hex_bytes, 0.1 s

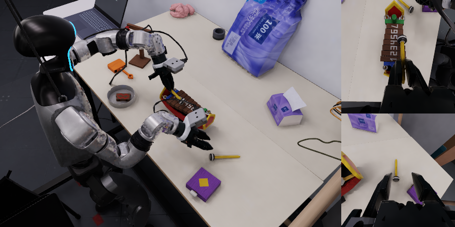R 124 756 543, 84 53 -8, 7 -25 -97, 44. L 0 700 746, 34 87 -35, -67 -4 -74, 8. Camera 851, 0 75 66, 100 0 0

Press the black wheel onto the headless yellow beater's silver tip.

7AA8008608687BC88076D8008008007F57F87FEFFF
